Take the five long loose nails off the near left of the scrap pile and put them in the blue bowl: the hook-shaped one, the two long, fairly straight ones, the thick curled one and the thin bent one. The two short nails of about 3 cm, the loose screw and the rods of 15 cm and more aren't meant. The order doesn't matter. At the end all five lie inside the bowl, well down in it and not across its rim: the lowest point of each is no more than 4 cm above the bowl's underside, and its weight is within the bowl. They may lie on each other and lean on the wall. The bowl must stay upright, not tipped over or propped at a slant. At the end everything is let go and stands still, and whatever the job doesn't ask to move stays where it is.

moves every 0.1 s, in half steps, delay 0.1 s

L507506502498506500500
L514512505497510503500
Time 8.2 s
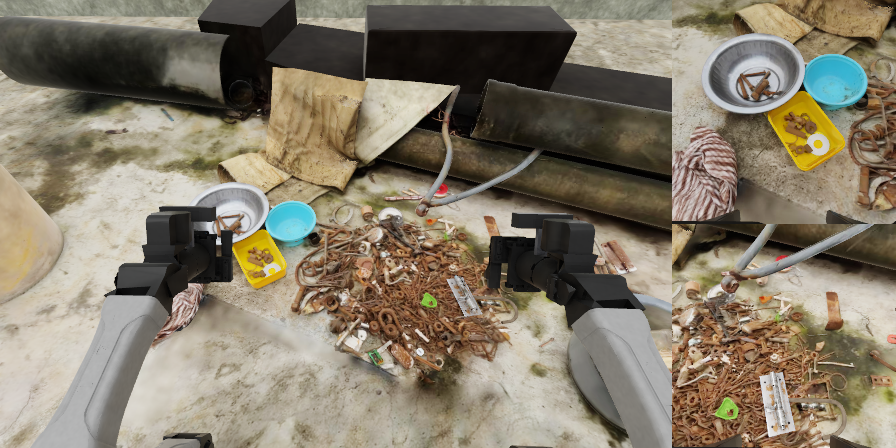C550 R585657342502568574600500497074 L431657346499568573600503499073

L533526510491524504492
L549542515487536507492
L564556519482548511492
L568564518480552511495
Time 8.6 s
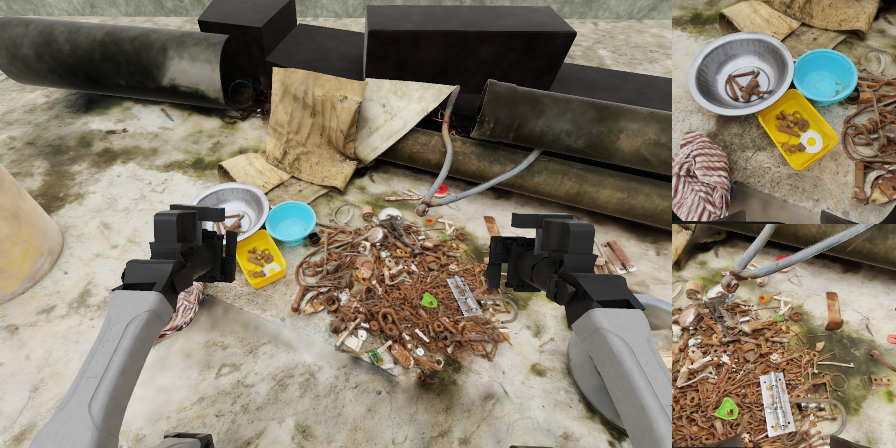C550 R585657342502568574600500497074 L435659347504570571599504490062

L571562520480554513490
L571560520480556513495
L570558518482556512489
L569560514480556511500
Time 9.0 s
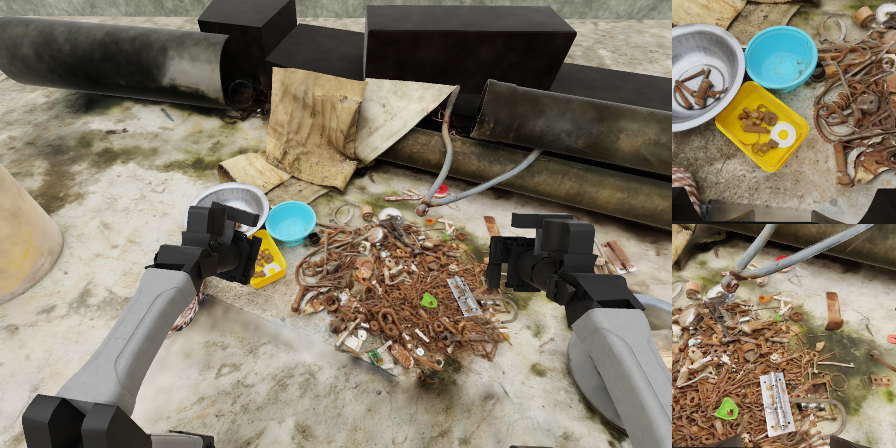C550 R585657342502568574600500497074 L445668351517577561593507465047

L569564512480556511490
L569564512480558511500
L568564510480558511490
L569564512480558511500
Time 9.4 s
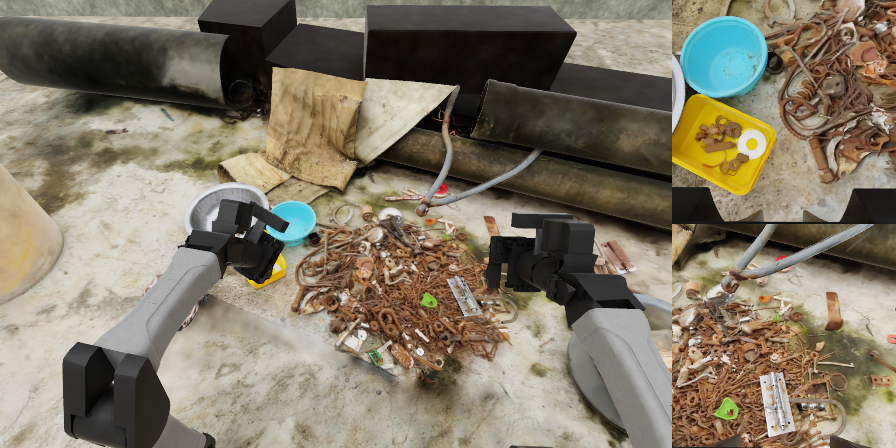C550 R585657342502568574600500497074 L455676355528583548580507441033

L567562513482556511489
L562558510484552510495
L548548505485542508500
L540542503487536507496
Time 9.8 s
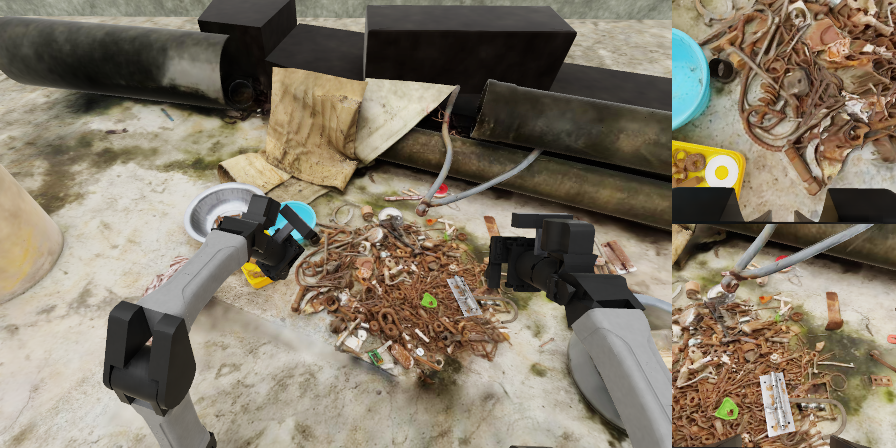C550 R585657342502568574600500497074 L465683358533589532563504422020

L533538502489530505494
L531538501491528504500
L528536497489524505500
L523534494489522505500
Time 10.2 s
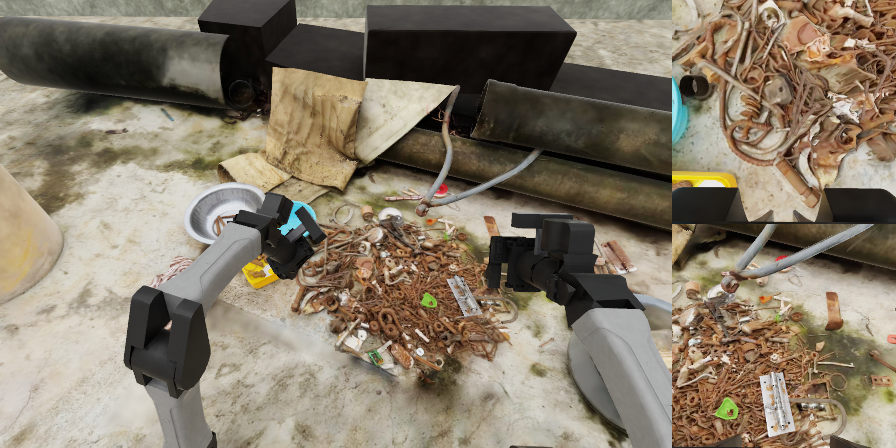C550 R585657342502568574600500497074 L469686360535590525552503415016

L521532495491518504500
L519532495491516504500
L519534493491516504500
L519534495488518503500
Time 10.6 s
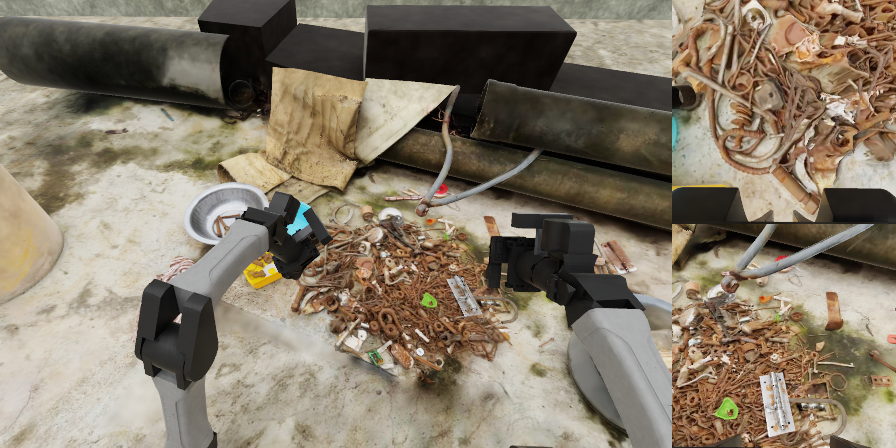C550 R585657342502568574600500497074 L472688361535591521546503411016

L515532492488514503500
L513528493492510502500
L510524489492508502500
L509522487492508502500
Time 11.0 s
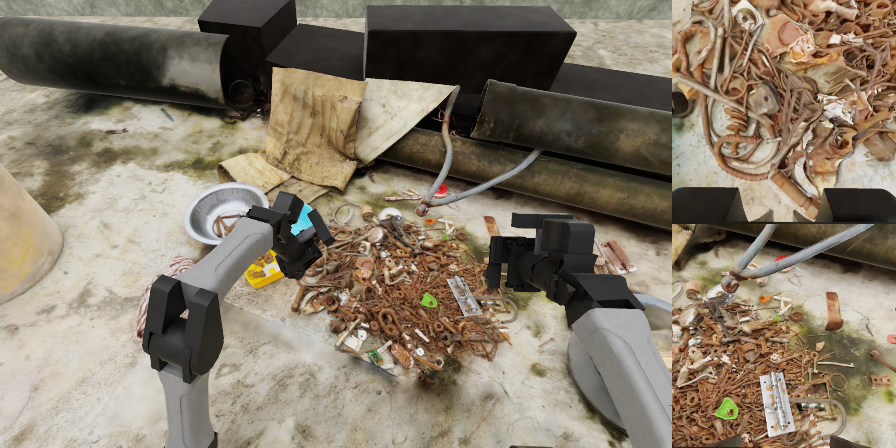C550 R585657342502568574600500497074 L473689361536592518543502410016

L507522488492506502500
L508522490492506502500
L506520490494504501500
L502514493
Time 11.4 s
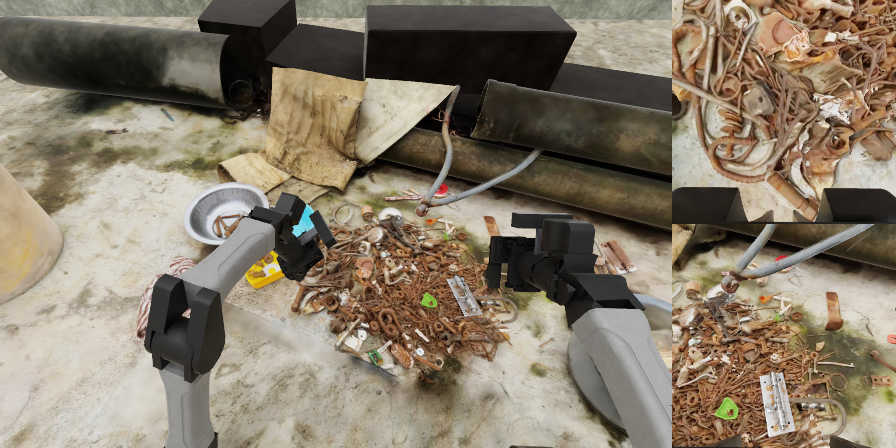C550 R585657342502568574600500497074 L474691361535592516541500409016

L501506496
L499506496
L499506496
L499506496
L499506496
L499506496
L499506496
L497506497
L498504499
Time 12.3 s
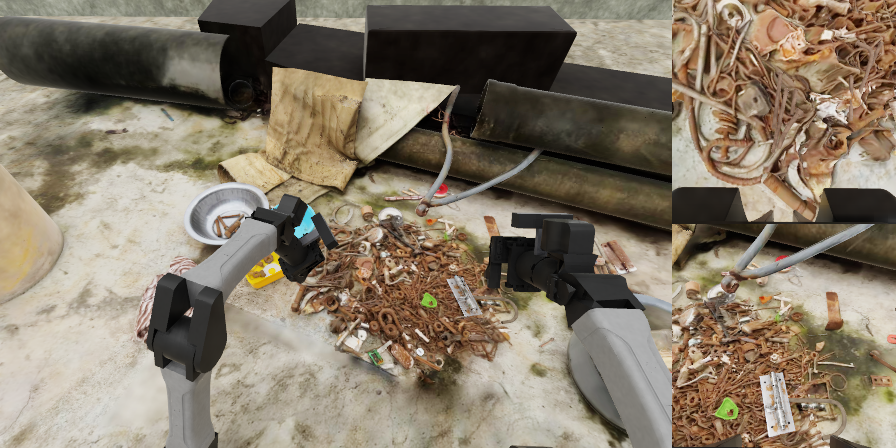C550 R585657342502568574600500497074 L474692360536592515540499408016

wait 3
L512502507502504500500
L524502513502508500500
L548504528505514497500
L568498543513520493500
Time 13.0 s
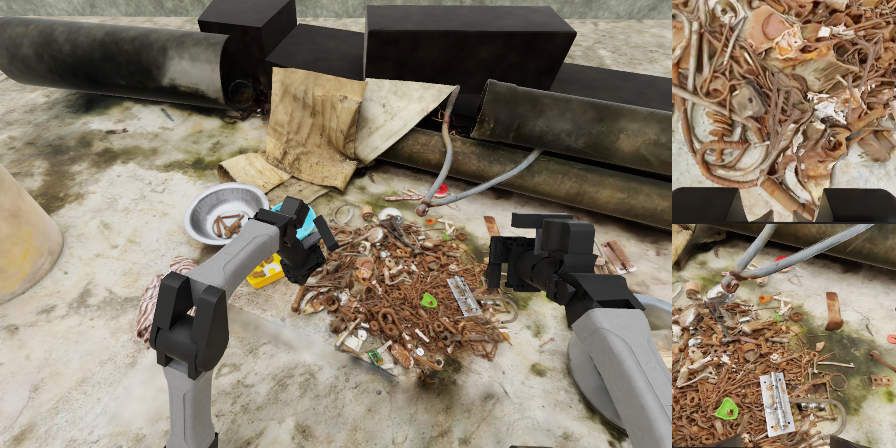C550 R585657342502568574600500497074 L476694360535593513539498408016

L566488544515518492500
L561490541515516492500
L551494539511512493500
L544498537509508496500
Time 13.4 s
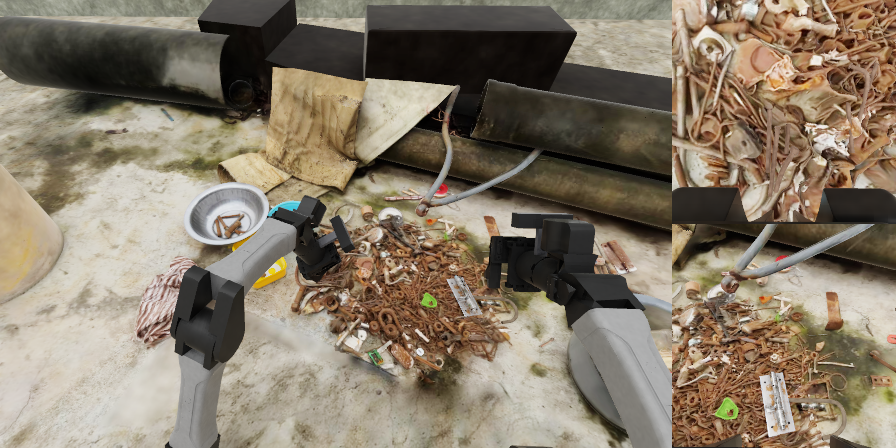C550 R585657342502568574600500497074 L486697365539591513529501404016

L539498532509506496500
L533492527509506496500
L527488526509506496500
L523488527507504496500
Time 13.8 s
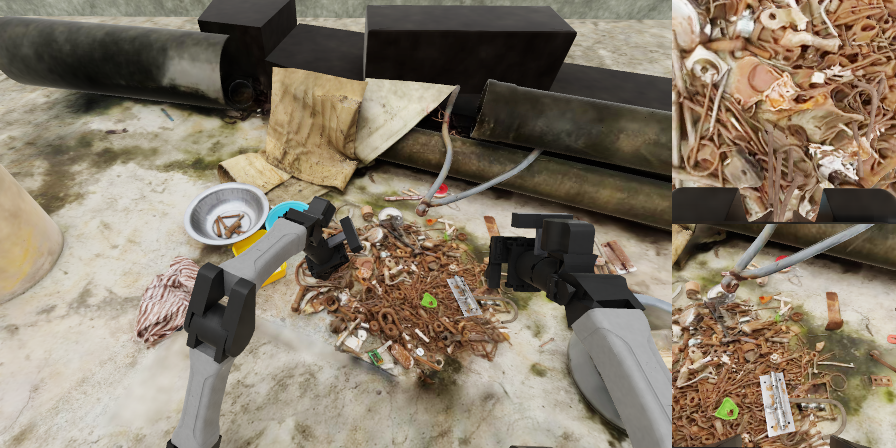C550 R585657342502568574600500497074 L490699367540591513527502404016

L521490526507502496500
L522494522505502497500
L521496520505502497500
L521492520507500496500
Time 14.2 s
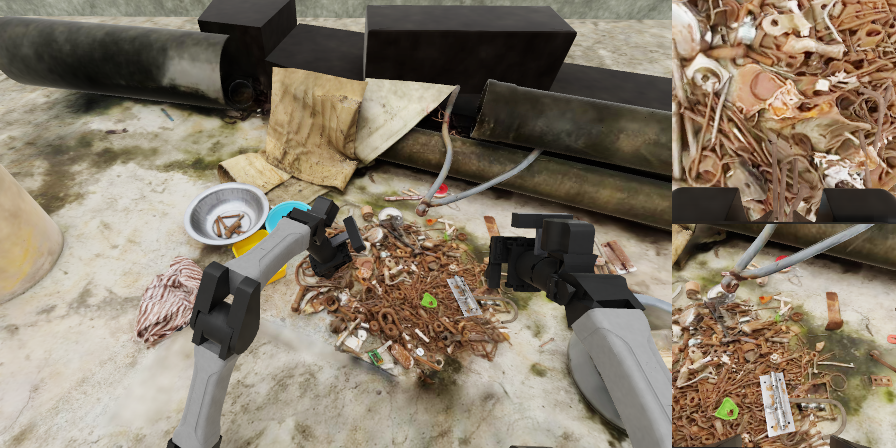C550 R585657342502568574600500497074 L492701369540591513526502403016

L516488517507500496500
L512484516505500497500
L507484513
L508484515
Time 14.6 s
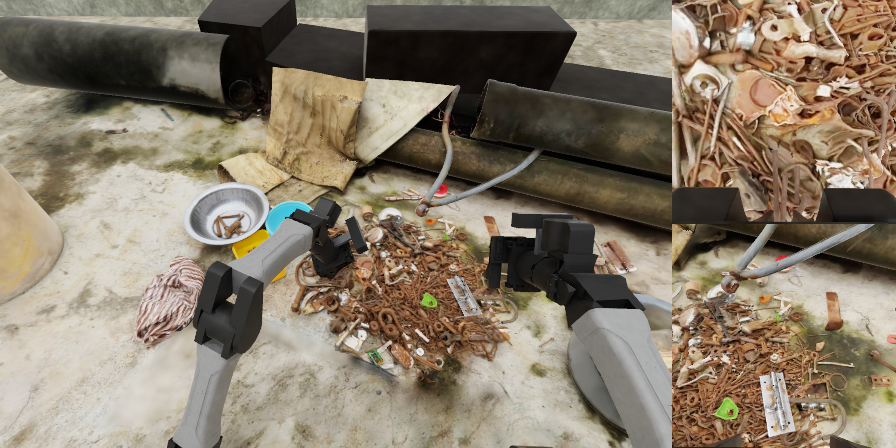C550 R585657342502568574600500497074 L493702370540591513525503403016

L507484513
L504486509
L503492503
hold
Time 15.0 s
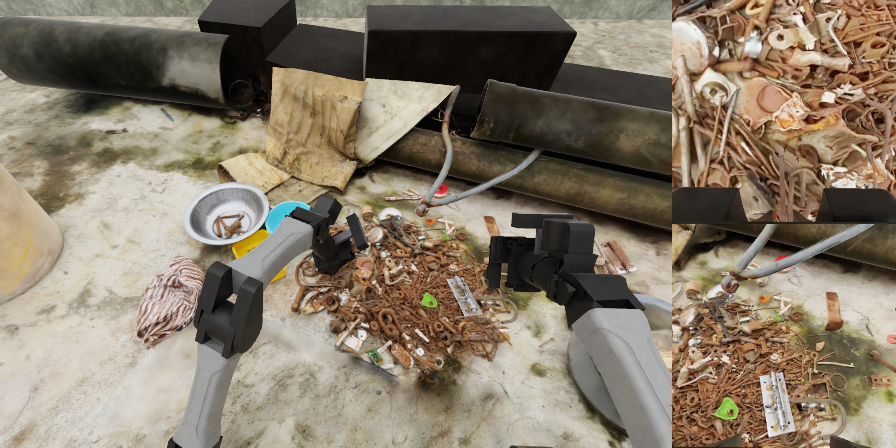C550 R585657342502568574600500497074 L494700371541590515525505403016

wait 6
L500506498
L499512496496500501500
L499512496
L499516496
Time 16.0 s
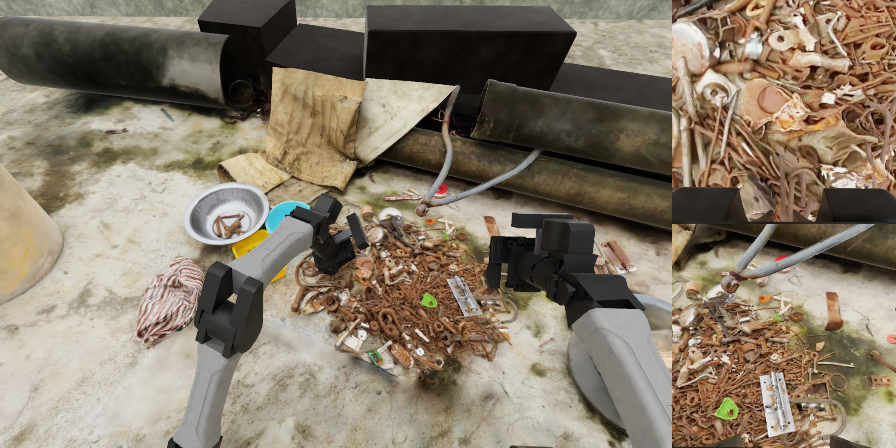C550 R585657342502568574600500497074 L494701371541590514525504403016

L499516496496500501500
L500510498
L499516496
L497518497497498503500
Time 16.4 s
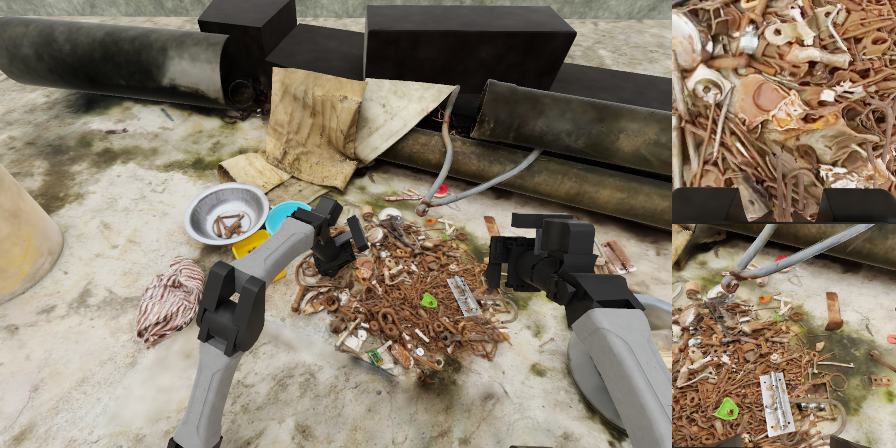C550 R585657342502568574600500497074 L494702371541590513525503403016

L497514497
L497518497
L497520497497500503500
L497516497
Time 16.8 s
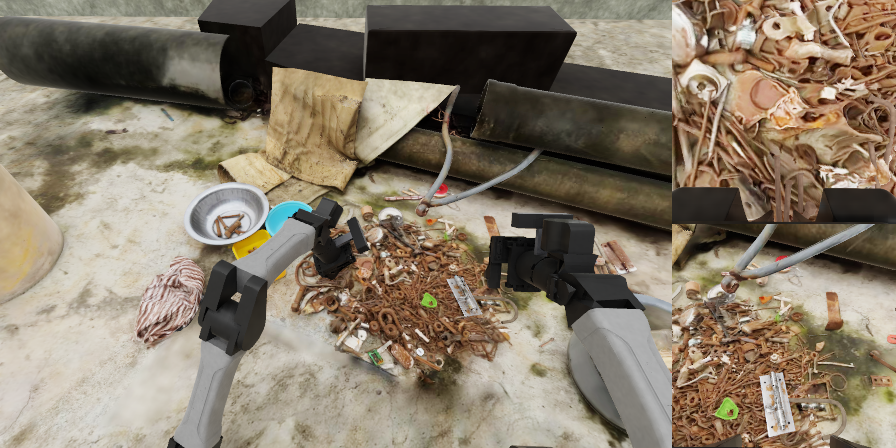C550 R585657342502568574600500497074 L494704370540591512525501403016

L497518497
L497520497497500503500
L497524495
L497530495495500503500
L494536493493500504500
L500500500500500500500
hold
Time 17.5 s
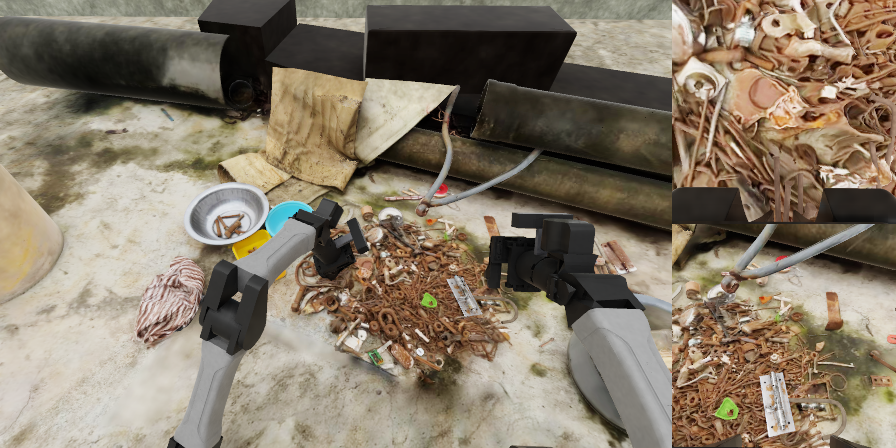C550 R585657342502568574600500497074 L494705370540591511525501403016

hold
hold
L500502500500500500485
L500502500500500500485
L500502498500500500494
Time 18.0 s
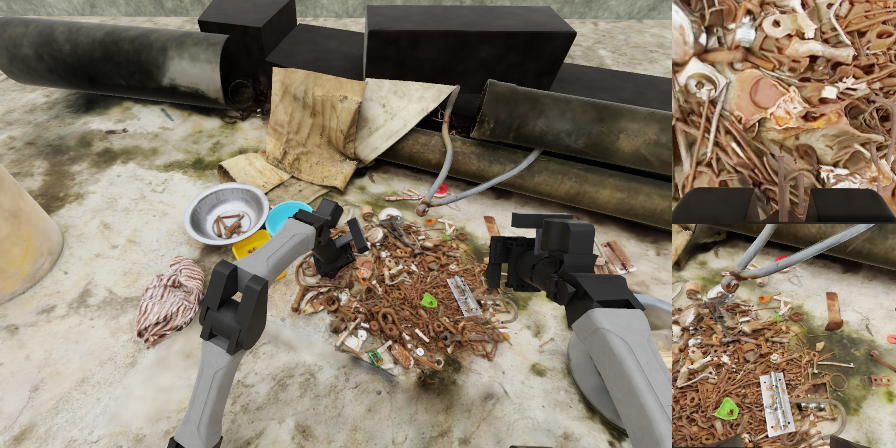C550 R585657342502568574600500497074 L494704370540591511525501403007

L500502498500500500494
L500504498500500500495
L501488504502500500495
L502470508505500497495
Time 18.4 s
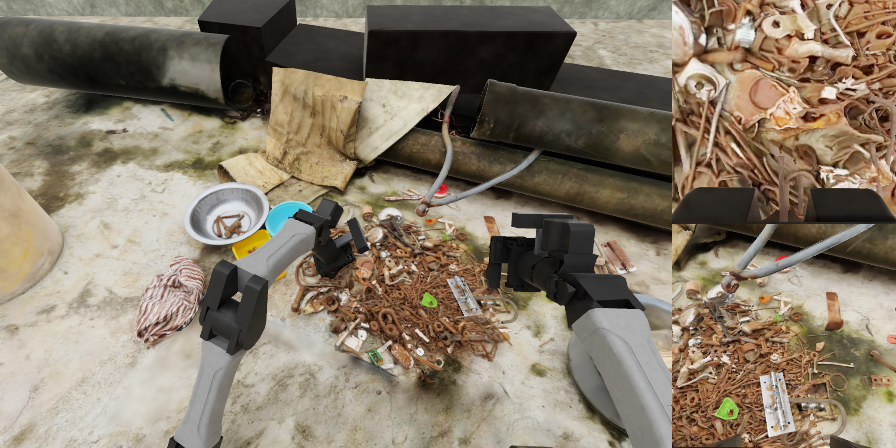C550 R585657342502568574600500497074 L494704370540591511525501403006

L505444513511500495495
L509420519517500492495
L508424517517500492495
L505432513515500492495
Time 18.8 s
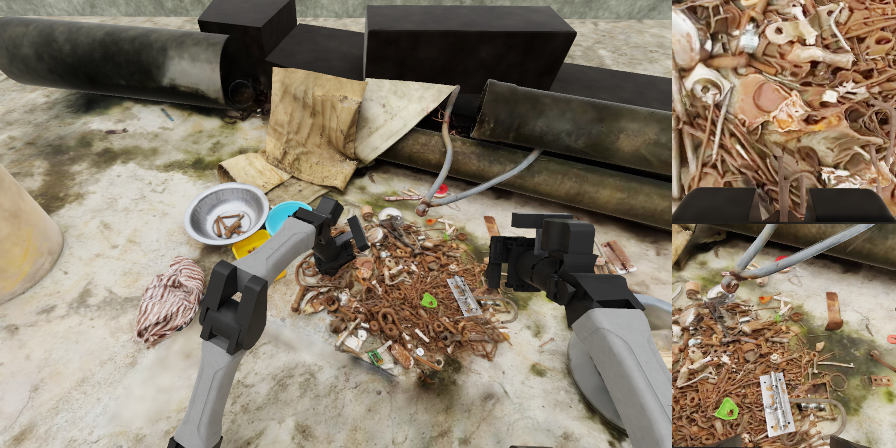C550 R585657342502568574600500497074 L495703371541590513525502403006

L504438509513500493495
L504440509513500495495
L504440509513500495495
L504440509513500495495
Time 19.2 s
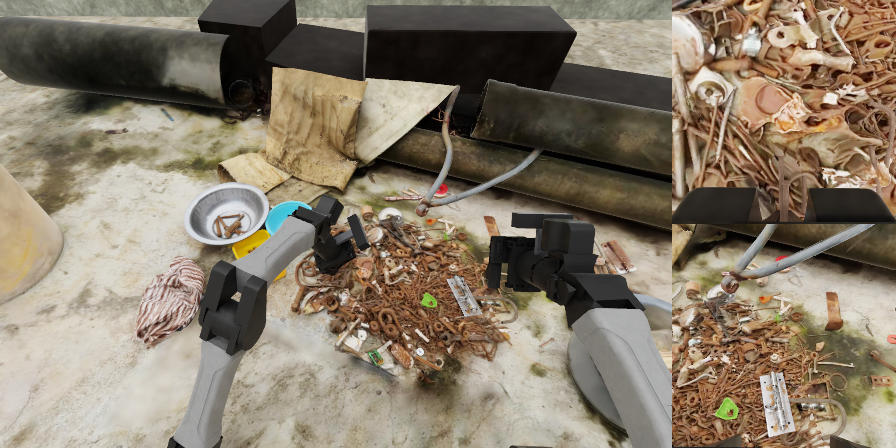C550 R585657342502568574600500497074 L495702372541590513525503403006

L504446507511500495495
L501464506507500496495
L500488502
L498508499
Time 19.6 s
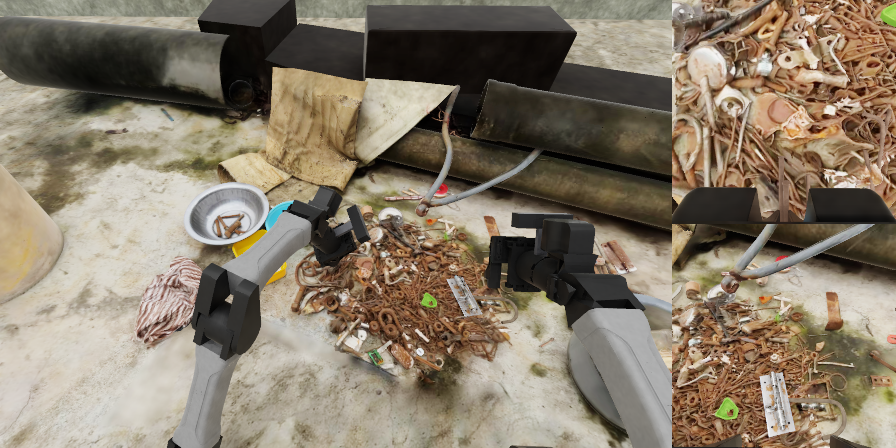C550 R585657342502568574600500497074 L496693373544588519525508404006

L497512497
L498512499
L498512499
L498510499
L498512499
L498510499
L498510499
L498510499
L498510499
L498510499
L500510498
L498510499
L500510498
L498510499
L498510499
L495506505500496500495
L490502511500492498495
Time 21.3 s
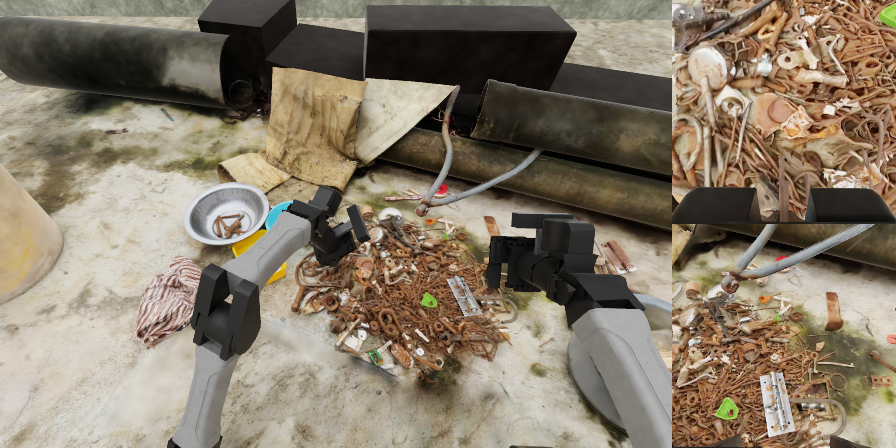C550 R585657342502568574600500497074 L496693373544588519525508404006

L478490528502480493495
L469482542505470488495
L454474558506460484495
L445466561506454484495
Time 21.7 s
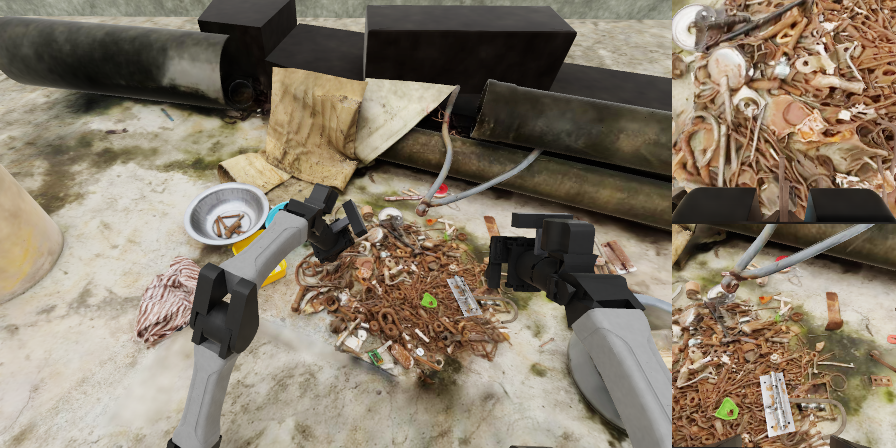C550 R585657342502568574600500497074 L494692377545586524533509406006

L445462561508452482495
L447458562510452481495
L445460563510450481495
L442460566510450481495
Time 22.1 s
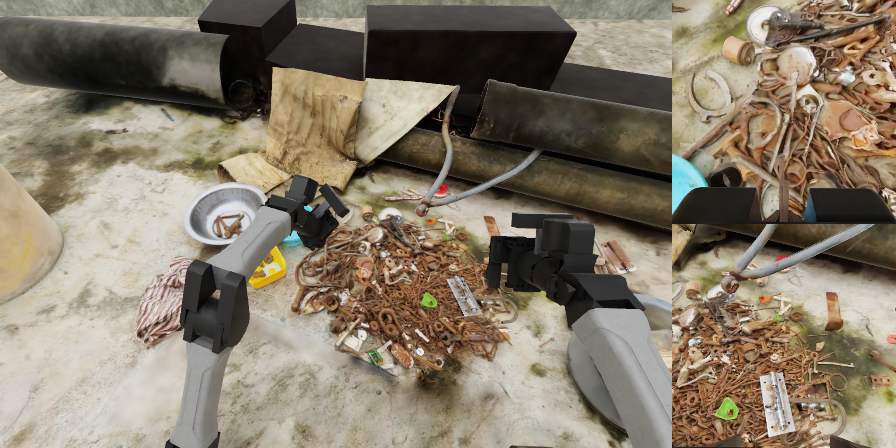C550 R585657342502568574600500497074 L486690388546580539555509417006

L438468566508450482495
L436474569507450480495
L455480552507462486495
L456488556507464486495
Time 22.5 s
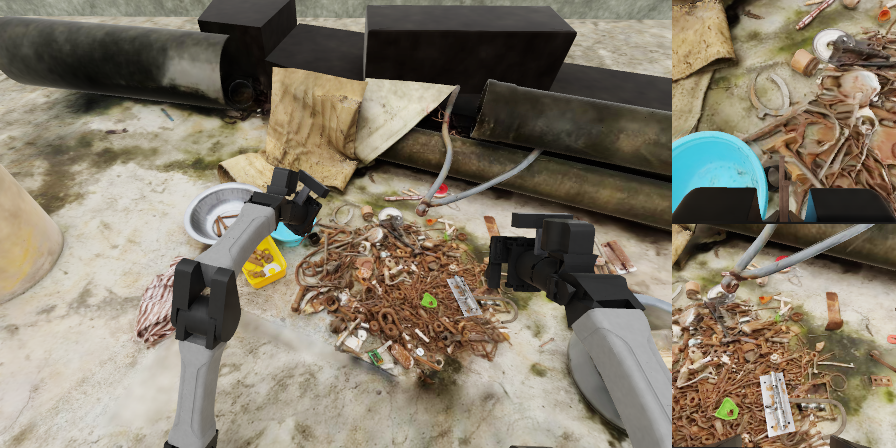C550 R585657342502568574600500497074 L475687399541573554575506434006

L454492565507462486495
L466490556507468488495
L457496562507468488495
L455502570511468487495
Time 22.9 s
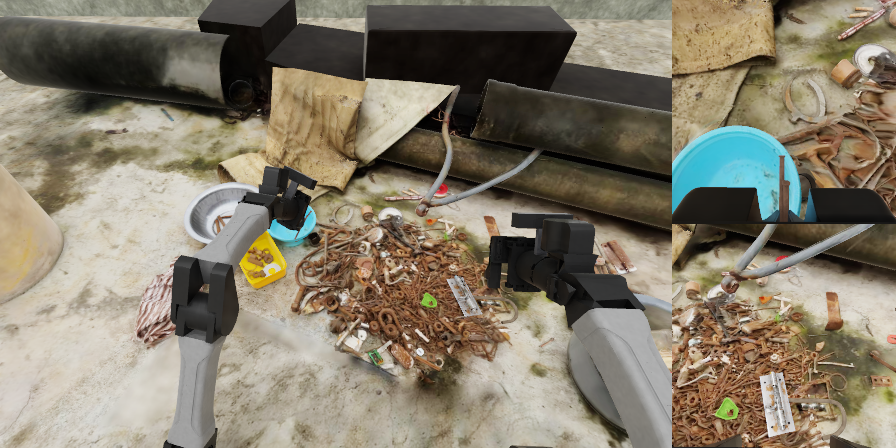C550 R585657342502568574600500497074 L471690405537571560583503445006

L459506576511470487495
L464522562506476492495
L473526552507482494495
L482520544507488496495
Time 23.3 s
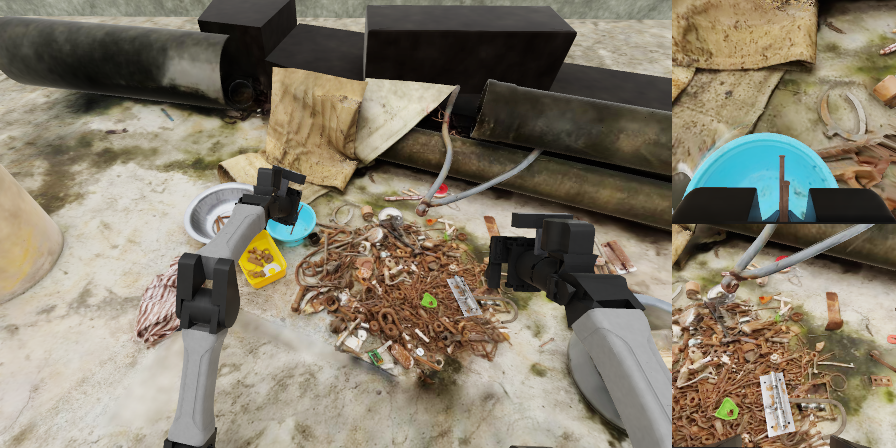C550 R585657342502568574600500497074 L466696414532568565590500456006

L487510538507492496495
L486500536510492498495
L486490534510494498495
L487488530508494498495
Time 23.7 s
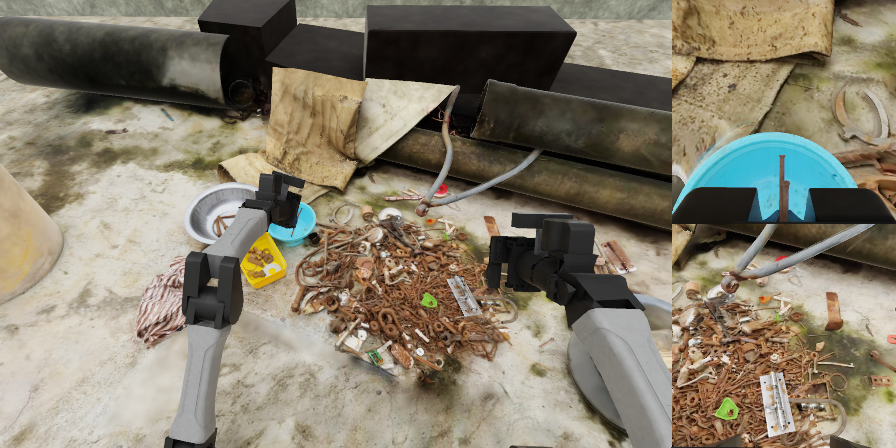C550 R585657342502568574600500497074 L465702417531568566591499458005

L488488528508494498495
L487492524508496498495
L487496524506496499495
L488496526508496498495
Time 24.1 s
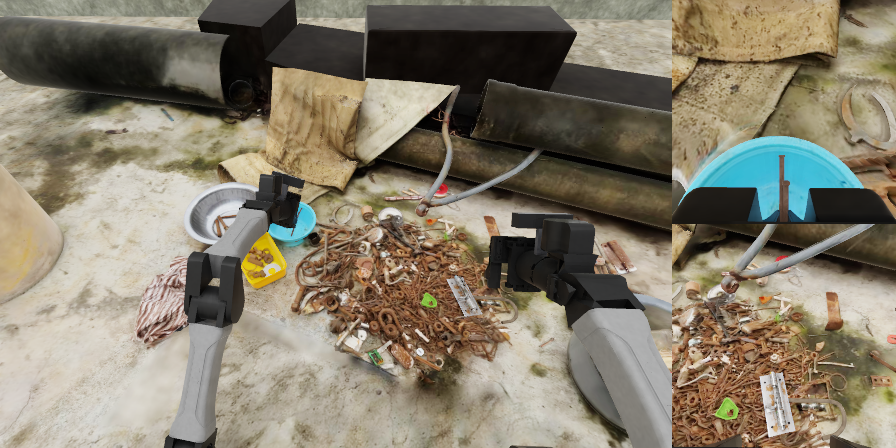C550 R585657342502568574600500497074 L465704419531567567591499458005

L489496521506496499514
L490496517506496499512
L489496515504496499510
L489492515
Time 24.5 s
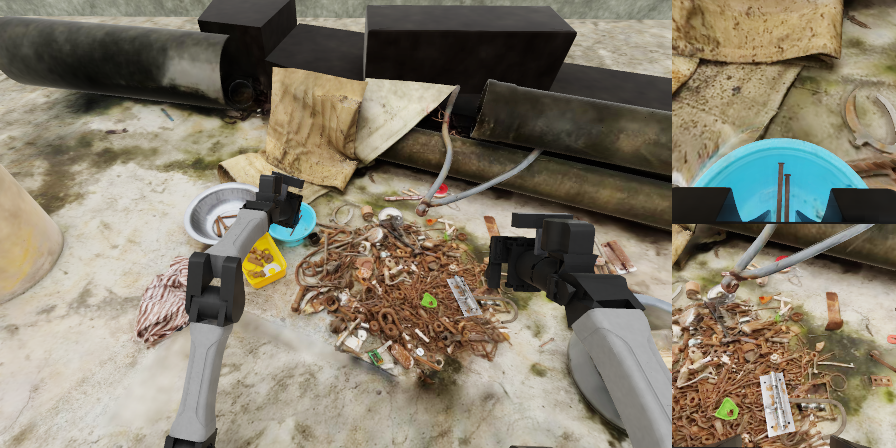C550 R585657342502568574600500497074 L464705420531567567591499459018

L489488515506496499500
L489484515506496499500
L491484513506496499500
L494486510
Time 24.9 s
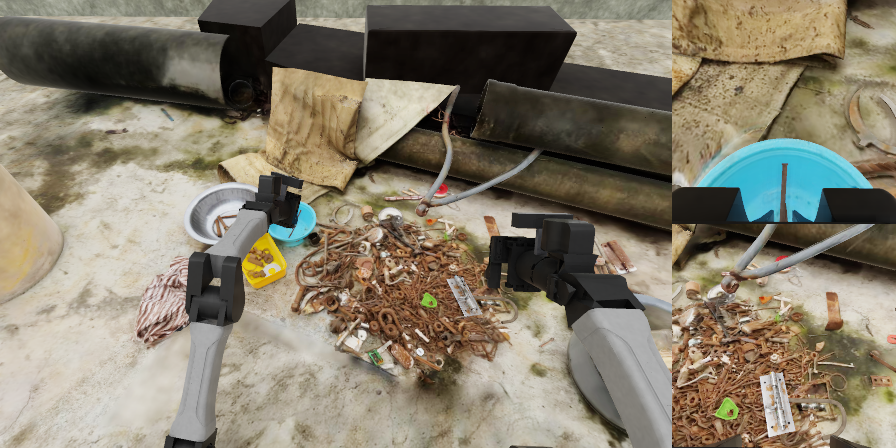C550 R585657342502568574600500497074 L463705421531566568592499460015

L499492504
L501494504
L502494501
L502496501
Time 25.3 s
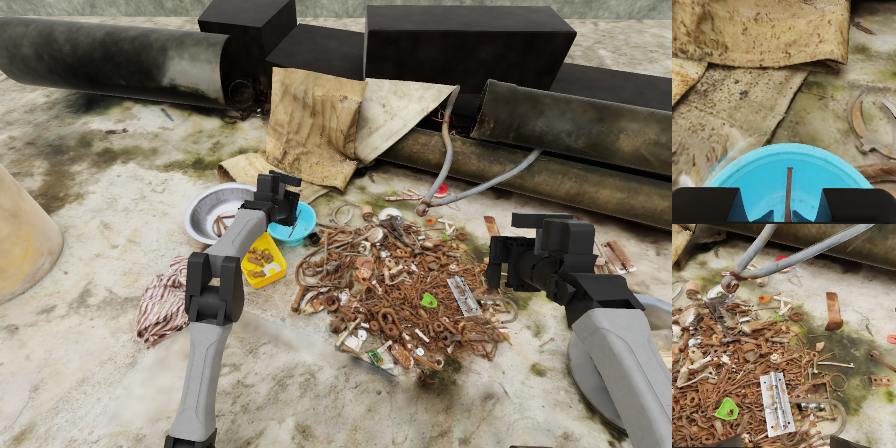C550 R585657342502568574600500497074 L463704421531565569592499460015

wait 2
L502486500502502501500
L502472501504502501500
L503440503510502500500
L503410505516502498500
L514382480513510501500
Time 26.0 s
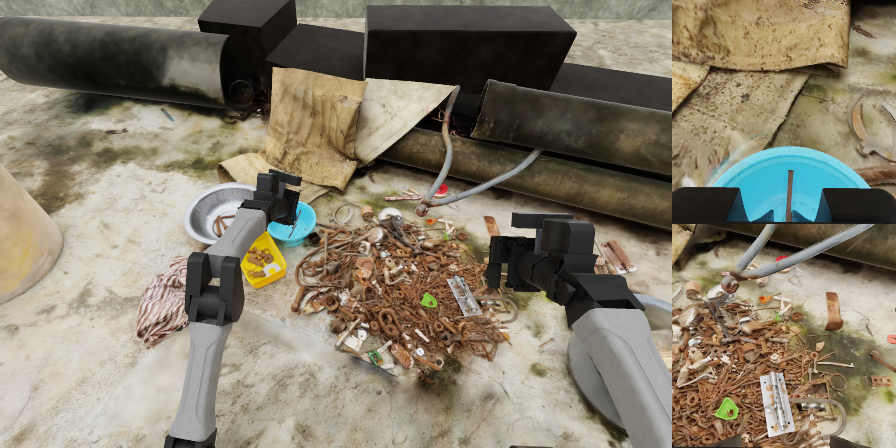C550 R585657342502568574600500497074 L463703422531565570592499460015

L523350457512518505500
L520360464514516505500
L533388457514530509500
L546436435505542513500
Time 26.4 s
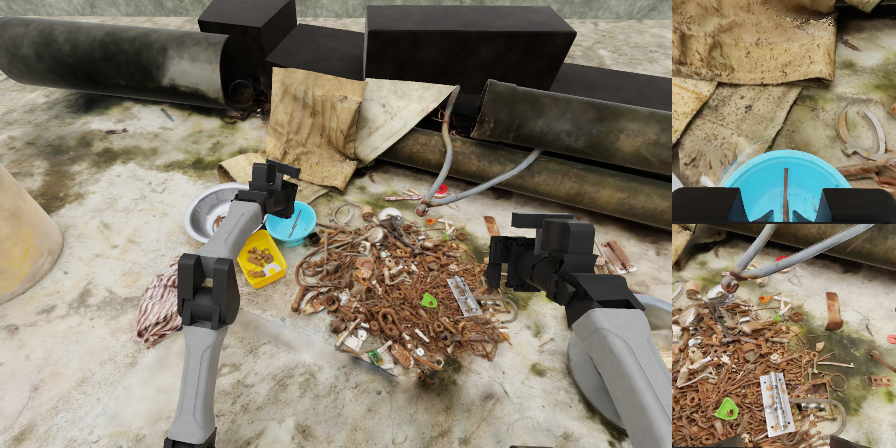C550 R585657342502568574600500497074 L463687419532562571590503457015

L552480416496552519500
L554500409495558522500
L554498409497560521500
L551488412499560521500
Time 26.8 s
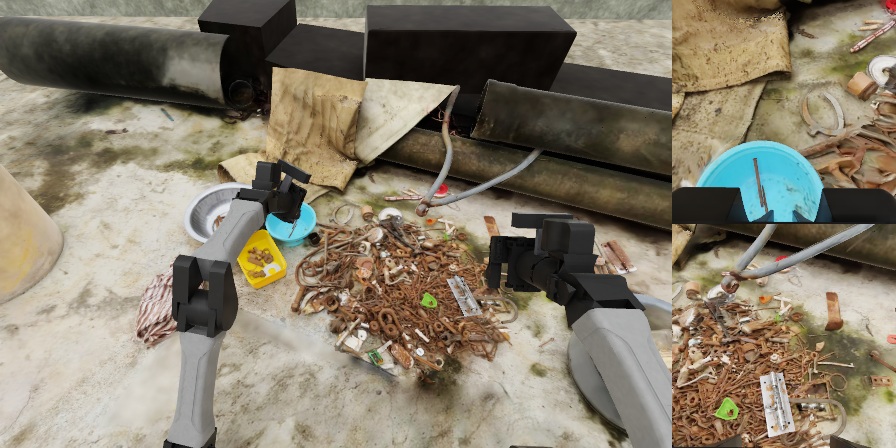C550 R585657342502568574600500497074 L469688409540569561580508440015

L551478412500562518500
L549474414502562518500
L549478414504562517500
L549482414504562517500
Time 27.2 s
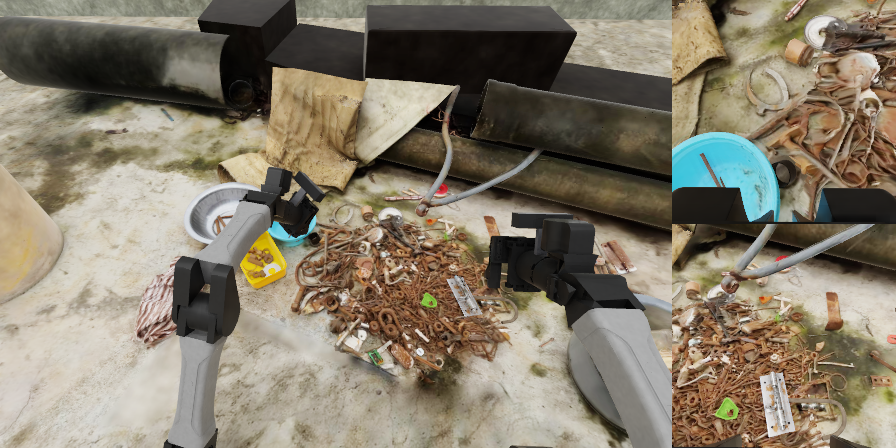C550 R585657342502568574600500497074 L475690398547576545560511420015

L547486413502562518500
L545486413502562518500
L543486415502560516500
L543484415502560516500
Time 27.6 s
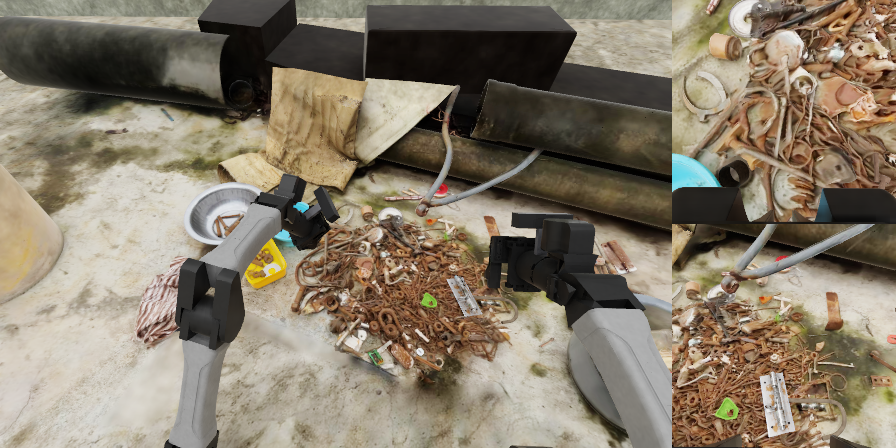C550 R585657342502568574600500497074 L482692385549583526531512406015

L543490415502558516500
L541494422501554514500
L528492438502544510500
L515500453499530506500
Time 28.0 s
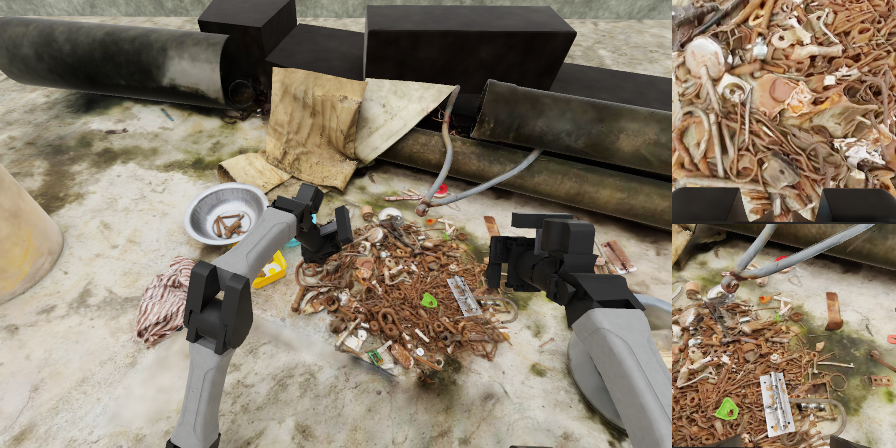C550 R585657342502568574600500497074 L489694375547587513508510401015

L505508462497522505500
L504512464495516505500
L505518462493514506500
L507520461491512506500
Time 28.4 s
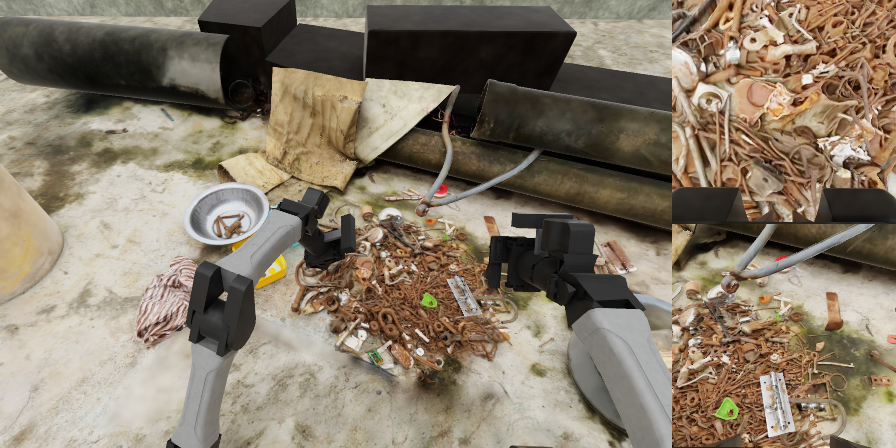C550 R585657342502567574600500497074 L490696373546588509499510401015

L504522464491512506500
L500524467491510506500
L499530469491508504500
L497536470489508507500
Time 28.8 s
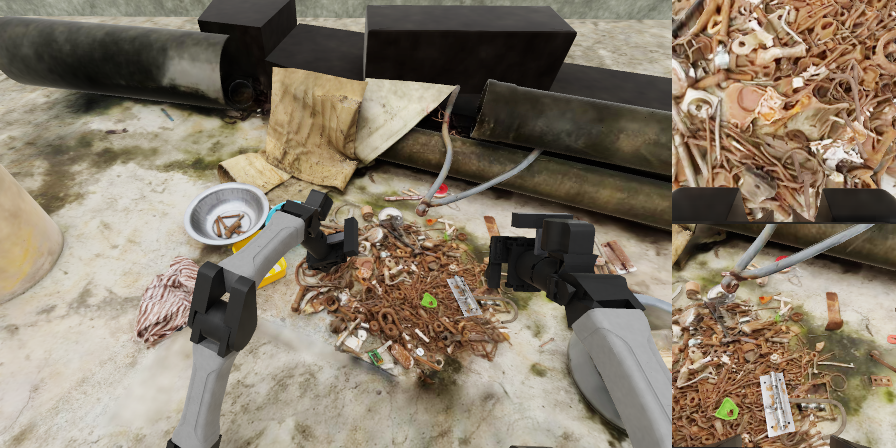C550 R585657342502567574600500497074 L491696371545589507497509400015

L499536469489506507500
L500530473491506504500
L500528473491506504500
L500526473491506504500
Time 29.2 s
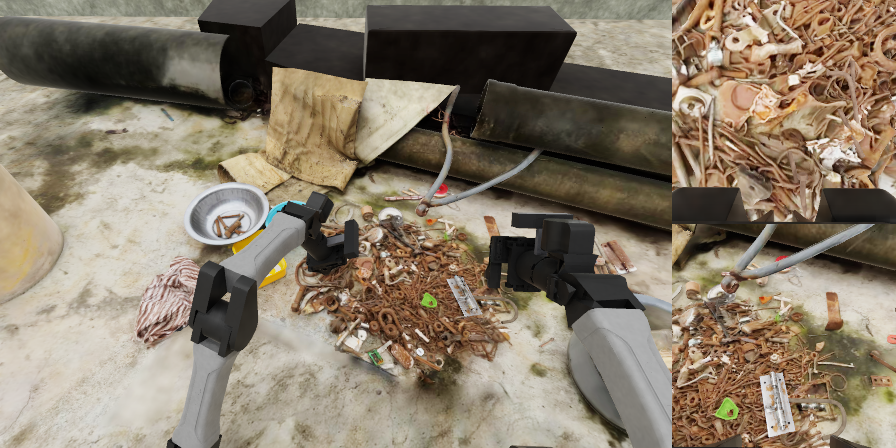C550 R585657342502567574600500497074 L491698370545589506496508400015

L498526476491506504500
L498526476491506504500
L500524475493506504500
L501520477493506504500
L500512484496504501500
L501502494
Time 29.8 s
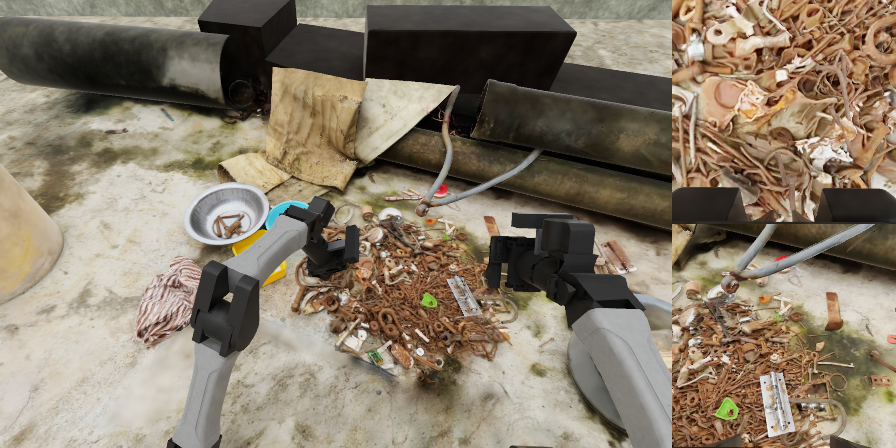C550 R585657342502567574600500497074 L491701367543590501494504400015

hold
L501490506
L503490505
L503490505
L503490503
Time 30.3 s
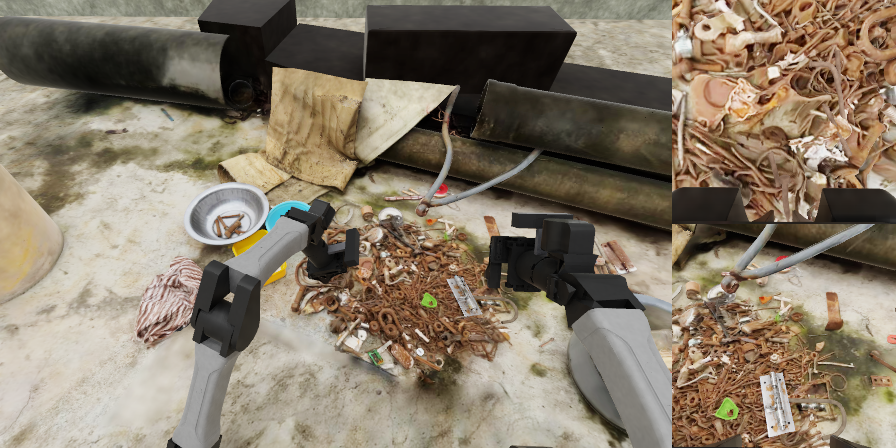C550 R585657342502567574600500497074 L491702367542591500494503400015

L500492502
L500492502
L500492502
L498492500
